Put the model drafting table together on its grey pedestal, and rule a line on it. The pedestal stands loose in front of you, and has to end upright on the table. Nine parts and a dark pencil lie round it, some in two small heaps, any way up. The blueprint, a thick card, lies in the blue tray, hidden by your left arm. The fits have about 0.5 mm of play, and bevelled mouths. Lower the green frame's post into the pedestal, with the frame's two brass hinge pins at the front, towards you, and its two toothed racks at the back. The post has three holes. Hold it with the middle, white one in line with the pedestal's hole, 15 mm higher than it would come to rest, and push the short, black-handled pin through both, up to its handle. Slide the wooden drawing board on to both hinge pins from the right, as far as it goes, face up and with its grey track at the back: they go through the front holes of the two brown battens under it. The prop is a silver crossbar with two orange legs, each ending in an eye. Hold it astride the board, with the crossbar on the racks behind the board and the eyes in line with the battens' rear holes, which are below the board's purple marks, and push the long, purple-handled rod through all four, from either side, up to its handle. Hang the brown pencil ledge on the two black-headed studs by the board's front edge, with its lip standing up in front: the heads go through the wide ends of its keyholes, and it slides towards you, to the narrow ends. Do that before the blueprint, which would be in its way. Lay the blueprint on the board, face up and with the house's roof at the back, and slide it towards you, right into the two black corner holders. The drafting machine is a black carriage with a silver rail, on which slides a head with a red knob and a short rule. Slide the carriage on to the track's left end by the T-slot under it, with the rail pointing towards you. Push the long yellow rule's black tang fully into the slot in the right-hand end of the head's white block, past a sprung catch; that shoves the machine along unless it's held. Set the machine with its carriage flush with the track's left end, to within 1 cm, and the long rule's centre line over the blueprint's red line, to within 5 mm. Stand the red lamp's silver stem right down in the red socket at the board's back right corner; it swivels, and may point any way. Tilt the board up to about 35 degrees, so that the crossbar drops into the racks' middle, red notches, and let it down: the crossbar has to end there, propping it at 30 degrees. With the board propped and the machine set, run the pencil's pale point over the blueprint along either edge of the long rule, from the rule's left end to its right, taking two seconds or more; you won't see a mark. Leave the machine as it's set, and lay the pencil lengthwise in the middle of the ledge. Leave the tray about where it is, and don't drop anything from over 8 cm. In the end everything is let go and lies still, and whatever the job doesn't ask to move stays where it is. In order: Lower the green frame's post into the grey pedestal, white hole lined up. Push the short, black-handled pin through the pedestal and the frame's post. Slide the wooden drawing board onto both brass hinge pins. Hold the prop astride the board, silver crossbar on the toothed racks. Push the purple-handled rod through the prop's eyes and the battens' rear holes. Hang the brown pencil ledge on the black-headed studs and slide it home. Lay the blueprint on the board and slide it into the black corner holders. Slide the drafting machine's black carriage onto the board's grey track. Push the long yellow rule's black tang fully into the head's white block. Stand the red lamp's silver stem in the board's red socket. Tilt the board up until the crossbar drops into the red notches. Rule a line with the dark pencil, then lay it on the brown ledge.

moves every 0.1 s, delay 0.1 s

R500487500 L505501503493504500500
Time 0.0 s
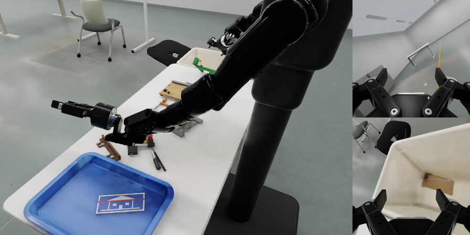C537 R561647615479564574414452517089e597564527 L409603404404481521494443418089e515583372

R500474500 L509502506487509501500
R496460494499497499500e529435547 L513502509482512501500
R493449488498494498500 L515502511479514501500
R492452484497493498500 L514503510480513501500
R487459472495489497491 L514503510480513501500e508498471
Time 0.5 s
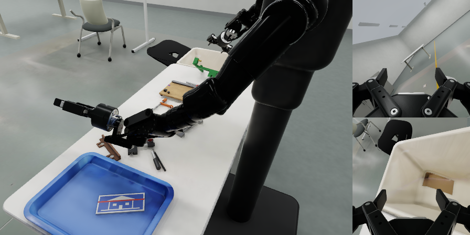C537 R560640613478566572413454515089e602553535 L412604406407484532487432428089e516583366

R483467463493486495491 L515504510480513501500e508497472
R481474459493485495494 L514503509481512501500
R478478454492482494490 L514502508480512502500
R476480451491481494491 L514502508479513502500
R477482452491481494494 L513502508480512502500
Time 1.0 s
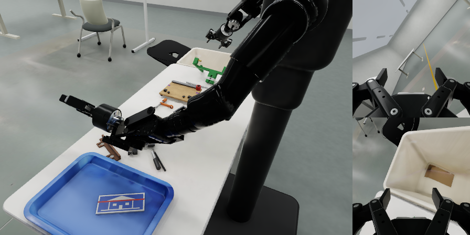C537 R554632601470573562409459504072e607539541 L416605409412491547480418446089e518581358

R475483450490480493491 L514503509480513501494
R474484448490479493492 L515504509479513501494e503489477
R475485451491480493495 L514504509480513501500e503490479
R475485449491479493492 L515504509480513501495
R474485448490478493493 L514503508480513502500
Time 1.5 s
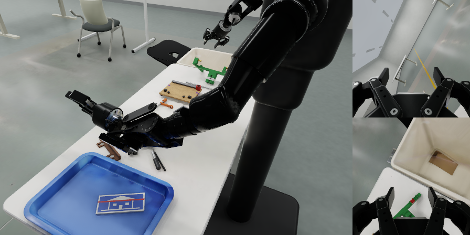C537 R547629588465580549407464491062e608532542 L420606412418499558475410464082e518578352

R475485451491479493500 L514503507481512501500
R475485450490479493494 L514503507480512501500
R474484448490478493495 L515504508479513501500
R475485451491480493500 L514504508480512501500
R474485449491479493500 L515504508479513501492
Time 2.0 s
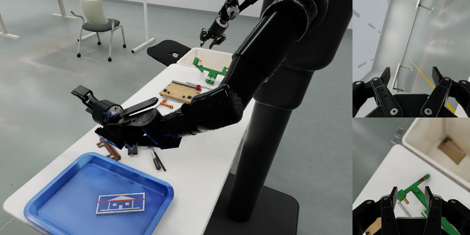C537 R539625573462587532408469474053e606526542 L424607414427511567473405487078e518574346

R473485447490478493500 L515503508479513502492
R474486449491479493500 L513502508480513502495
R473485448490478493500e477485493 L514502508480513502495
R472484447490478493500e473485491 L514503508479513502500
R474485451491480493500 L513503508481512502500
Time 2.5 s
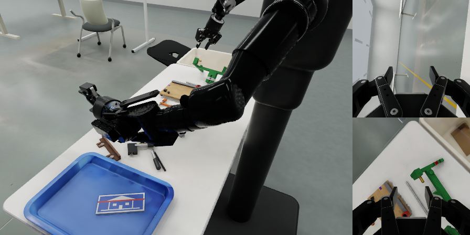C537 R532622559463591516413472460053e602523541 L428608416434523572474404506068e516569343

R474485450490479493500 L514503508480513502495
R473484448490479493500 L514503508479514501500
R475485452491480493500 L513502507480513501500
R475485453491481494500 L515502508478514501500
R475485454491481494500 L516503509476515502500
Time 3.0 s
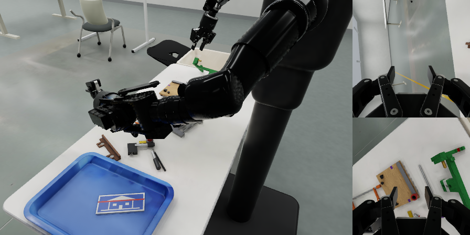C537 R525618545468595500420473446053e594521538 L432609419443536574477407528064e514563341

R480487464493485496500e472492485 L518503510474516502493
R485490474495489497500e477491487 L519504510473518502493
R490493484497493498500 L520504510472518502493
R493495491498496499500 L520504510471519502500
R495495495 L520504509470519503500
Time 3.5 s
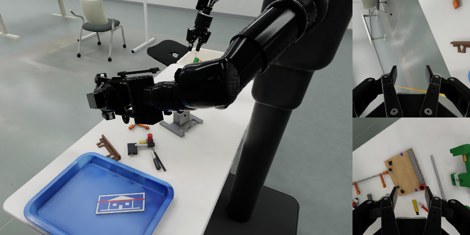C537 R521616537472596491426473439053e588519535 L437611422455554571485417554055e510558342

R496496497 L520503509470519503500
R497497499 L519503509470519503500
R498498500e496494496 L519503508470519503500
Re496494497 L519503509470519503500
L520503510470519503500
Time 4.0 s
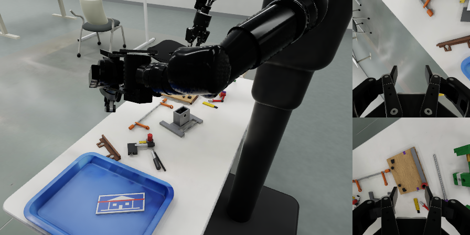C537 R520615536473596490427472438053e586518534 L443613425466572560499436577055e505552346

L519503510470519503500e478476529
L519502510470519503500e477473532
L519502510470519503500
L519501509470519503500
L518501509471519502500
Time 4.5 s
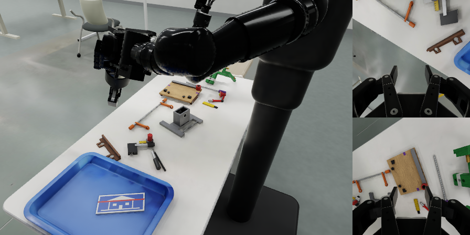C537 R520615537472596490427472438053e585517533 L449614428474587543516460590055e500546354

L516500508474517502500
L512500506477515502500
L508499504483511502500
Re497496497 L506498503485509502500
Re497496497 L505498502487508502500e494471528
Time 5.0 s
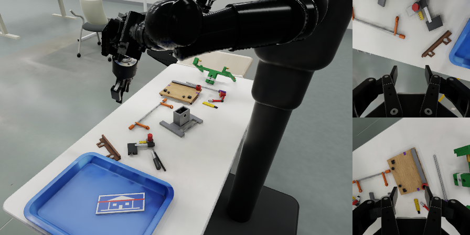C537 R520615536472596490427472438053e585517533 L454615430479594526530481593055e495538364

L505498503487508502500
L505498503488508502500
L506498504488507502500
L504498503491506501500
L503498502493504501500
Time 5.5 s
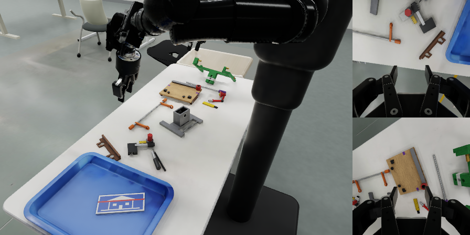C537 R520615536472596490427472438053e584516532 L456616431479597516537493592055e494532371

L501498501496503501500e500487513
L500498501497502501500
L499498501
L499497502
L499497502
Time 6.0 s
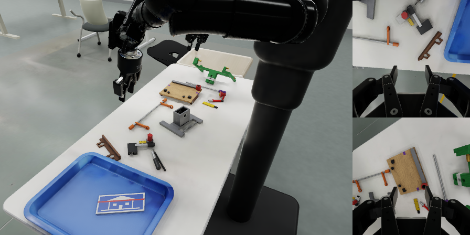C537 R520615536472596490427472438053e584516532 L456615431479597513539496592055e494529375

L499498501
hold
hold
hold
hold
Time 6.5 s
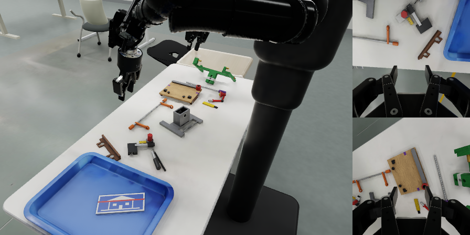C537 R520615536472596490427472438053e584516532 L456615431478597513540497592055e494528375

R502501501
hold
hold
hold
hold
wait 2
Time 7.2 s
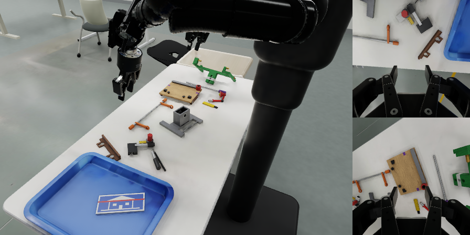C537 R520615536472596490427472438053e584516532 L456615431479597513539496592055e494529375

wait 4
L505510505501501502500
L510520509502502503500
L515532514502504505492
L520541517503505507492e499508514
L520541517503505507495e499506518
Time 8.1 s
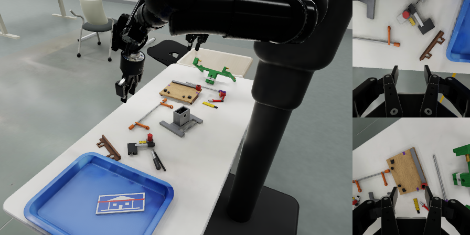C537 R520615536472596490427472438053e585516532 L459621434476596515542496591048e494531376

L522545519503505508492
L523547520503506508492
L523548521503506509500
L526552522503507509492e501523529
L527553523503507509493e503526532
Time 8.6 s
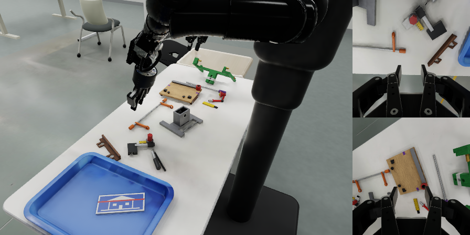C537 R520615536472596490427472438053e585516532 L465634439469593519547498588036e494536382

L527553523504507509500
L525551522503507508500
L523547520503506508500
L519542518503505507500
L516536516503505506500e509525526
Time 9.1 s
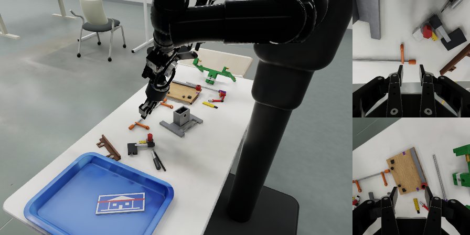C537 R520615536472596490427472438053e585516532 L471647444464590523552499586034e495543389

L512528512502504504500e507518522
L506523510502503503500
L502520508
L499517507
L498515506
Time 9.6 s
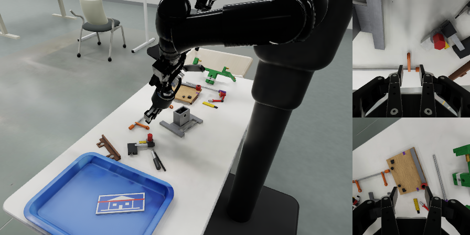C537 R520615536472596490427472438053e585516532 L474654447462589526554499584034e497548394

L497513505
L497512504
L496511504
L497510503
L497508503
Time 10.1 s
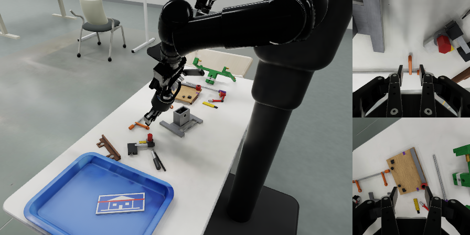C537 R520615536472596490427472438053e584516532 L473658448461588526554499584034e498551396

L498506502
L498504501
L499503501
L499502501
hold
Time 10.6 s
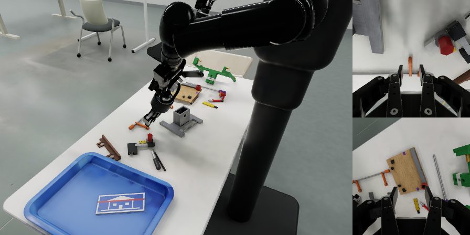C537 R520615536472596490427472438053e584516532 L472659449461588526554499584034e498552397

hold
hold
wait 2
L500502500
L499504500
L498505501
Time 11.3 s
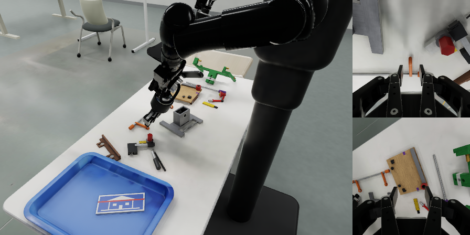C537 R520615536472596490427472438053e584516532 L472660449461588526554499584034e499553397

L497506501
L497506502
L497507502
L497507502
L497507502
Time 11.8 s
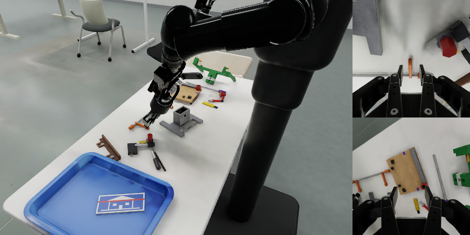C537 R520615536472596490427472438053e584516532 L471661449461588526554499584034e499555398

L497507502
L496508502
L496508502
L497507502
L497507502e504512498
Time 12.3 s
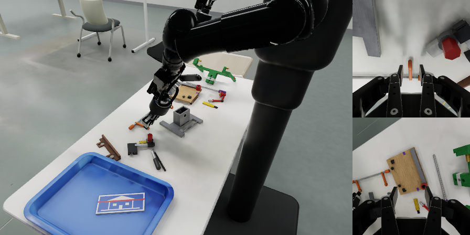C537 R520615536472596490427472438053e584516532 L470664450461588526554499584034e501557398

L497507502e504512498
L496507503
L496507502
L497506502
L498505502
